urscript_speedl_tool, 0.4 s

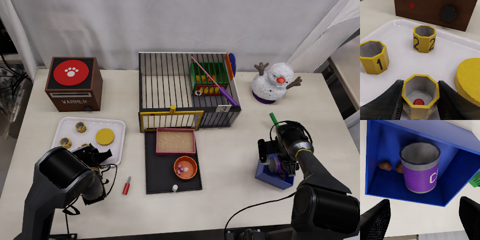R 459 743 284, 44 90 3, 1 -4 100, 74. L -267 838 322, -38 46 80, 90 -1 43, 33. Camera 867, 9 87 48, 99 -10 0

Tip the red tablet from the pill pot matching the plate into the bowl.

speedl(in_tool([0.000, 0.000, 0.000, 0.00, 0.00, 0.00]), a=5) # right
rq_move(66) # right
speedl(in_tool([0.034, 0.004, -0.015, -0.01, 0.00, -0.01]), a=5) # left
rq_move(183) # left
